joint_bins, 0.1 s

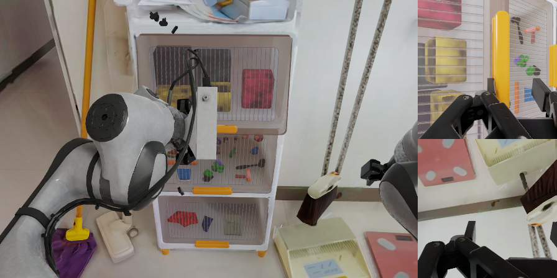R joints 7 -74 3 -153 -8 107 22, 285 -376 406, 48 -12 -87, 25 97 0, 89. L joints 1 -65 -34 -142 -35 137 -99, 332 76 513, 75 -33 -58, -61 1 -79, 50. Camera -322 33 947, 83 2 -56, 3 -100 0

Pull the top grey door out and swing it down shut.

128 128 128 128 128 128 128 255 130 133 127 129 127 133 130 144
